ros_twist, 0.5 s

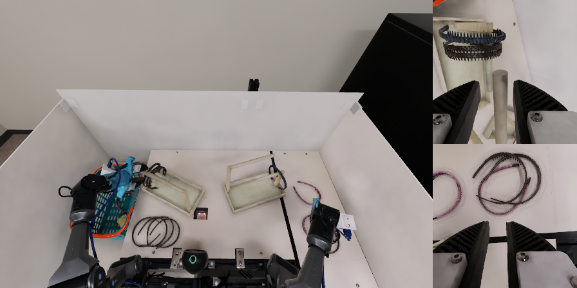R 145 -447 169, 15 -37 -92, -98 8 -20, 19. L 327 276 244, 63 -30 -71, 64 -31 70, 37. Camera -61 -38 923, 64 0 -77, 1 -100 1

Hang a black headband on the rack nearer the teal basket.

right_twist: {linear: {x: 0.000, y: 0.000, z: 0.000}, angular: {x: 0.00, y: 0.00, z: 0.00}}
right_gripper: {position: 0.018}
left_twist: {linear: {x: 0.000, y: 0.000, z: 0.000}, angular: {x: 0.00, y: 0.00, z: 0.00}}
left_gripper: {position: 0.037}
